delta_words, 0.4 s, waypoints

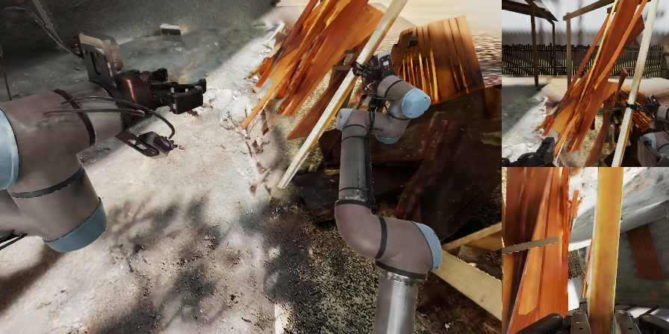R 409 430 907, -28 4 96, -93 -27 -26, 22. L -124 232 426, 46 22 86, 88 0 -47, 87. Camera 1130, 0 75 66, 100 0 0

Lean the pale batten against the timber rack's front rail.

R down 8 tipaway 0 close 21 L left 1 tipaway 0 open 1
